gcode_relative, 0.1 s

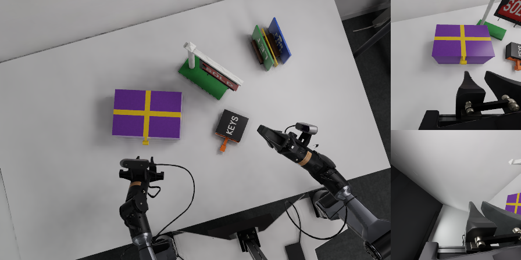R 280 -101 383, 68 66 33, 31 15 -94, 20. L 303 265 161, 61 -21 -76, -32 -95 0, 38. Camera 223 105 1470, 10 -2 -99, -27 -96 -1

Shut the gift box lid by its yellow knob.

M2
